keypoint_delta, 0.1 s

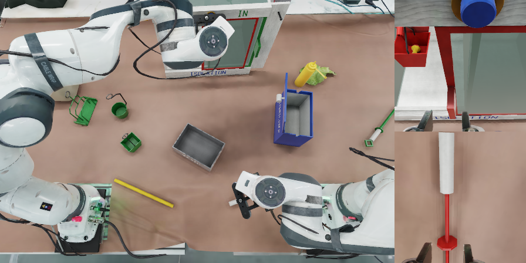R 232 936 84, 18 98 10, -33 -3 94, 33. L 18 742 598, -4 80 60, 100 1 7, 29. Camera 1037, -1 94 33, 100 1 0

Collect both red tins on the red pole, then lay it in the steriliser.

R475538491501498488497502496 L500500500504500500495500500
